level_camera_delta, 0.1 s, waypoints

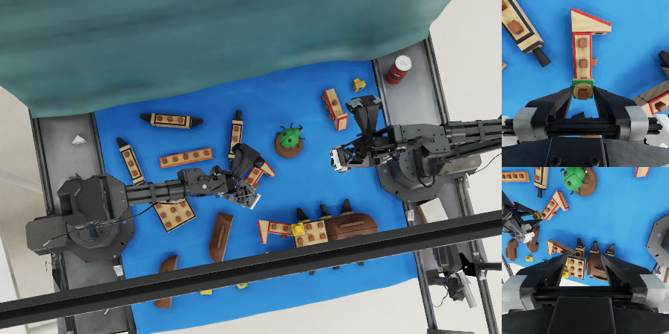R 228 1128 249, -31 95 -3, 92 31 24, 54. L -35 1331 215, 24 97 11, 81 -13 -56, 30. Camera 1399, 0 98 21, 100 0 0

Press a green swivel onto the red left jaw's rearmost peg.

R500500499500500500501 L500506504500500499470
